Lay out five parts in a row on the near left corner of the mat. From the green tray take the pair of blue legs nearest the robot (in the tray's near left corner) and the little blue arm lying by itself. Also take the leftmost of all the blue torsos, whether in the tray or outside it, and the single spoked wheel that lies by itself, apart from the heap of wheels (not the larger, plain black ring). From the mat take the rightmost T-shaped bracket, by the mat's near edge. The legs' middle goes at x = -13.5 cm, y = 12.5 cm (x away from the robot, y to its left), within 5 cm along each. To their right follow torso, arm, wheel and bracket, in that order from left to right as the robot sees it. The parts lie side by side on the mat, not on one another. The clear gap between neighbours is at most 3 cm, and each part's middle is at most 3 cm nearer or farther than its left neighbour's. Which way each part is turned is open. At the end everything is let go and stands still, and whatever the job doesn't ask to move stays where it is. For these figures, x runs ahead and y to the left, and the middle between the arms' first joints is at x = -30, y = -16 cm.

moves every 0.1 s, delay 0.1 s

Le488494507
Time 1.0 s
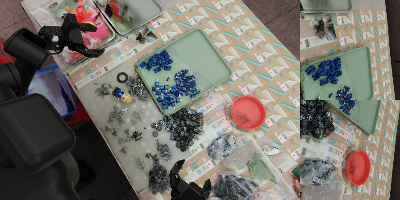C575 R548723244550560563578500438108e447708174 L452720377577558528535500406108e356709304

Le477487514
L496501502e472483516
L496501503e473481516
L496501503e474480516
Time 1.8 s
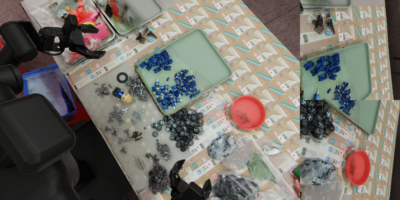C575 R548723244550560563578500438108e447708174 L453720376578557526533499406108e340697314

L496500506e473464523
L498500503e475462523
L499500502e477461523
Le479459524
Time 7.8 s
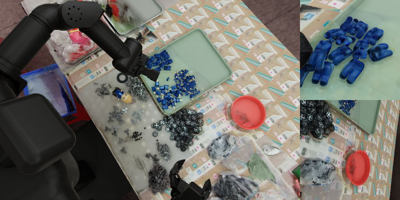C575 R548723244550560563578500438108e447708174 L496772380530579554464562430001e434653360

L496501500500495501505
L495501500500494501505
L493501498500490501500
L491501497500485501500
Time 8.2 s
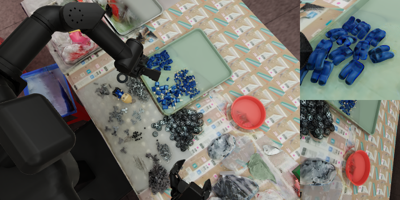C575 R548723244550560563578500438108e447708174 L495771379524579557471562427001e435655359

L492502495500484500500
L492502494500483500500
L492503493499482501500
L493503492499482501500
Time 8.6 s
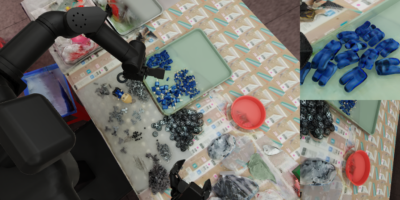C575 R548723244550560563578500438108e447708174 L492771378509578562491562422001e437660356

L493503491499482500500
L494503490499481500500e503517491
L494503490499480500500
L495503488498480500500
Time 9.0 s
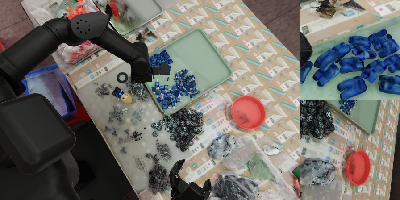C575 R548723244550560563578500438108e447708174 L489771376493578562510563423001e439664353

L497503489498488500500
L499503491499496500500
L499500493
L499497494
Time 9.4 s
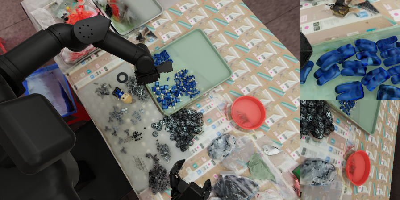C575 R548723244550560563578500438108e447708174 L488771374484578561521563425001e441666351

L500489495497500500500
L501481497497500500500
L505478497491501498500
L506482494485502497500
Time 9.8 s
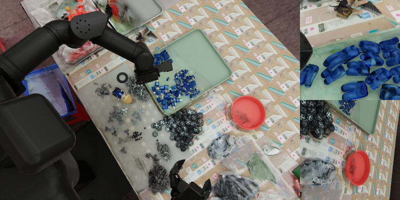C575 R548723244550560563578500438108e447708174 L488767371485583554521556420002e438663354

L507484495481503495509
L508488492478503494509e488478515
L507492493476503494525e490482512
L507494494476504494520
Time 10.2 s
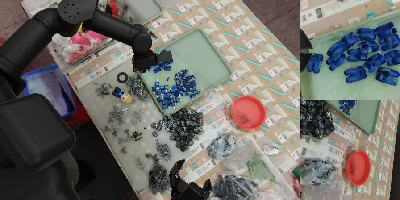C575 R548723244550560563578500438108e447708174 L490763366494597524519525405015e434656360

L505497497481502495532
L505499497486501496523
L503502497491501498520
L502503499495501499510
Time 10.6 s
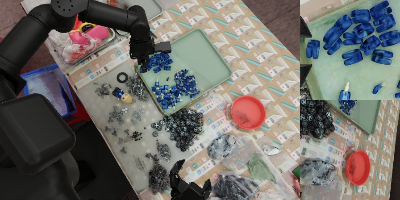C575 R548723244550560563578500438108e447708174 L492763365500600503517503402044e432654362

L501502499498500500505
hold
hold
hold
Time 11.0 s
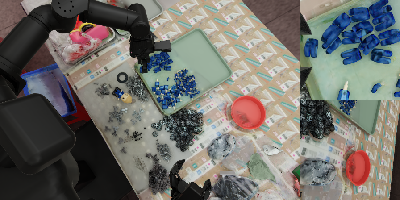C575 R548723244550560563578500438108e447708174 L492764365500600500517500402051e432654361

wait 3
L499507501500503500500
L499514502500505500500
L498520502500505500500
L498523502500504500500
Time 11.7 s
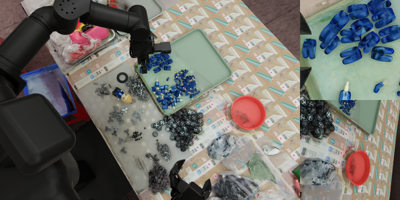C575 R548723244550560563578500438108e447708174 L492768365500600500512500401051e433656360

L498521501
L498518501
L499512501
L499508501
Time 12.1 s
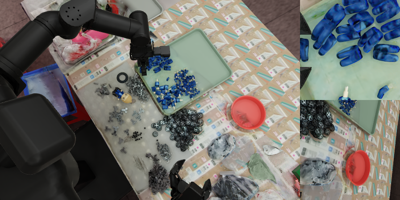C575 R548723244550560563578500438108e447708174 L492775366500600500510500400051e435659358

L500504501500500500476
L500502501500500500476
L500501501500500500482
L500500500500500500492
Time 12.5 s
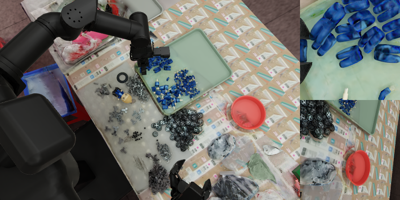C575 R548723244550560563578500438108e447708174 L492776366500600499510499401037e435660358

L500500500500500500492
L500500500500500500492
L500495500
L500489500
L500477501
L502468501
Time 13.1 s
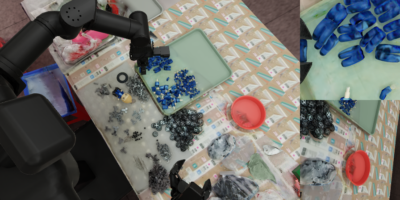C575 R548723244550560563578500438108e447708174 L491772365499600499510500401037e434658359

L503472501
L503480501
L501490500
L502495500
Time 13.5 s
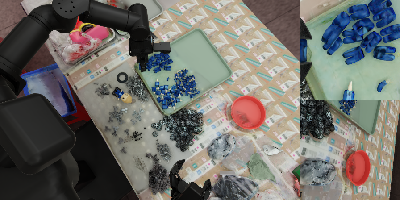C575 R548723244550560563578500438108e447708174 L491764366500600500510500401037e432654361

L501498499
L501498500
L501498500
L501498500
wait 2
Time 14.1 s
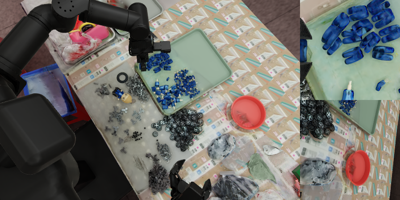C575 R548723244550560563578500438108e447708174 L492764366500600500510500401037e431653363

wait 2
L496494498
L491489496500498500490
L476486491500495499490
L462486485500493499490
L447490478500490500490
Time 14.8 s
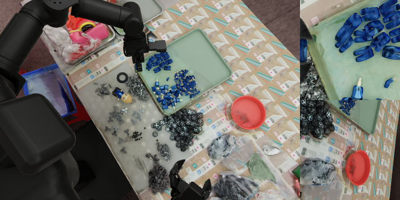C575 R548723244550560563578500438108e447708174 L482759362500600500517500401037e419651368

L440493473499489500490
L434498471499489500490
L432502471499488500490
L432506469498488501490
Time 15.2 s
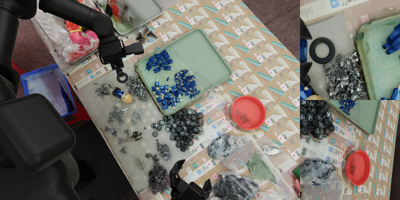C575 R548723244550560563578500438108e447708174 L460756354501600501532501405037e396651374

L432508469499488501490
L435511470499489501490
L437513471498489501490
L446517475499490501490
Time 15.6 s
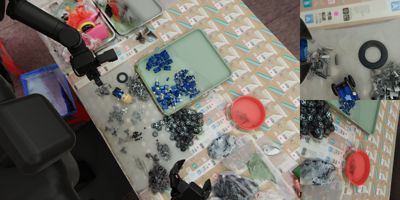C575 R548723244550560563578500438108e447708174 L432760342502600501550500413037e369652371

L451520477499491501490
L463524481498494501490
L471528486498495502490
L484527493499497502490
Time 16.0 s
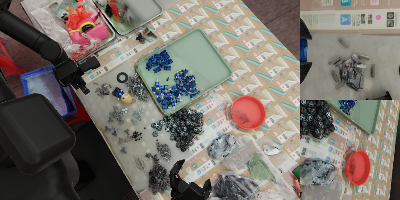C575 R548723244550560563578500438108e447708174 L419768336502600500557499418037e358653367

L491525497
L497518499
L497513499
L498507499500500500514
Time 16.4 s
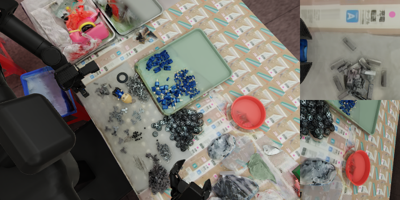C575 R548723244550560563578500438108e447708174 L416776335501600499558499419037e361656368

L497503500500500500509
L497502500500500501506
L498502500
L498502499
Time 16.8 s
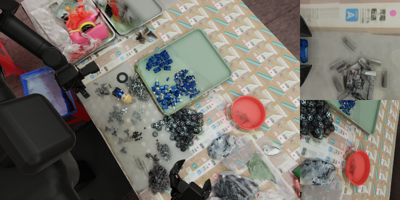C575 R548723244550560563578500438108e447708174 L416777335501600499558499419045e361656368

L497501500
L498501500
hold
hold
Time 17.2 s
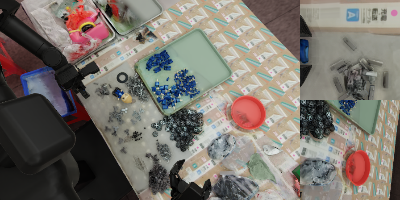C575 R548723244550560563578500438108e447708174 L416777335500600500558500419045e361656368

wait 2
L500493500
L500485500
L512473501501497499500
L523464503501494498500
L546466506502490497492
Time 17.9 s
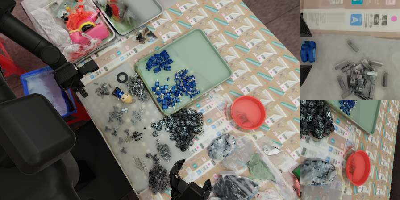C575 R548723244550560563578500438108e447708174 L418768334499600500562500421045e362655369

L561471510503485498492
L570478509503484497494
L571484511504484497500
L571488510504483498500
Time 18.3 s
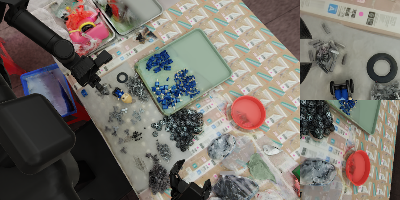C575 R548723244550560563578500438108e447708174 L443759338499600503579503438037e376657372

L571490510504482498500
L571493510504483497500
L571495509503483497500
L570498508503482497500e560505489
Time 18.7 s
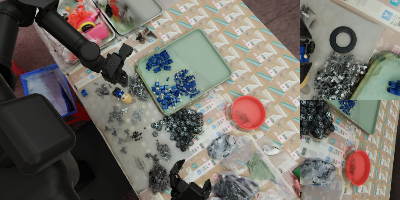C575 R548723244550560563578500438108e447708174 L471757342500600508592504461037e400661372

L570500509503482497500e559506484
L566501510503483497500
L563503509503483497500
L550507506502487498500
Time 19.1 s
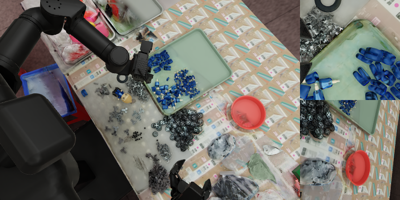C575 R548723244550560563578500438108e447708174 L498758345500599512599501486037e421664365

L540509505502490498500
L525510505501493499500
L515510501500496499500
L506505501e502510494
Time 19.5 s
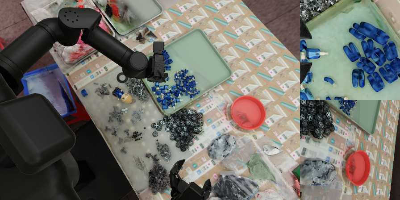C575 R548723244550560563578500438108e447708174 L509762347501599514600500496037e431668358

L502501499e498508498
hold
hold
L501499501
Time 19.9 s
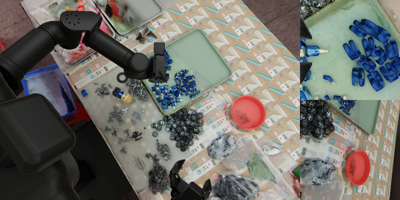C575 R548723244550560563578500438108e447708174 L510763347501599514600499496037e432670356

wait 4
L500507502
L500514503
L500520502
L499524502
L498522502
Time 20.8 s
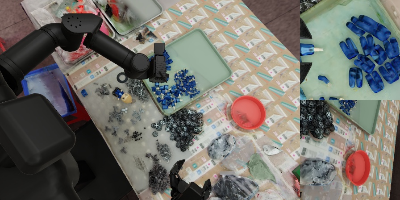C575 R548723244550560563578500438108e447708174 L510769348501599514600499497037e432673355

L498517502
L500511501e499512494
L500508500e498511494
L499505497499499500473
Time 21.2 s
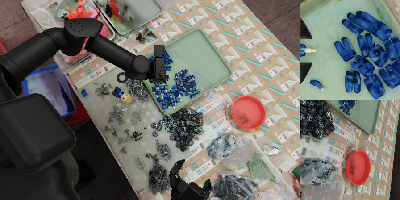C575 R548723244550560563578500438108e447708174 L510775349501599514600500497037e432676353

L500501498500499500473
L501500499500500500480
L501500499500500500493
L501500499500500500493
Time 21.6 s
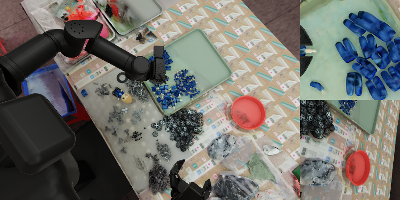C575 R548723244550560563578500438108e447708174 L510775349501599514600500497018e432677352

L501500499500500500493
L500494499
L500488500
L501477501
L502468501
